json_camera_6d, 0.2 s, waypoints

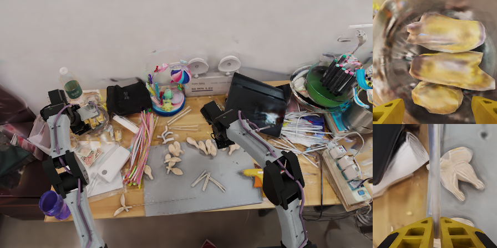R 149 55 1092, 17 21 96, 22 95 -24, 5. L -443 -14 1190, 9 7 99, 49 86 -11, 64. Camera 1061, 0 -50 -87
{"right": {"position": [0.149, 0.055, 1.092], "rotation": [0.962, -0.249, -0.113, 0.217, 0.947, -0.239], "gripper": 0.005}, "left": {"position": [-0.443, -0.014, 1.190], "rotation": [0.866, -0.498, -0.047, 0.492, 0.864, -0.108], "gripper": 0.064}}

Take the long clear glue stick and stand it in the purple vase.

{"right": {"position": [0.133, 0.059, 1.079], "rotation": [0.925, -0.351, -0.144, 0.330, 0.932, -0.150], "gripper": 0.000}, "left": {"position": [-0.444, -0.025, 1.144], "rotation": [0.867, -0.496, -0.052, 0.492, 0.868, -0.074], "gripper": 0.065}}
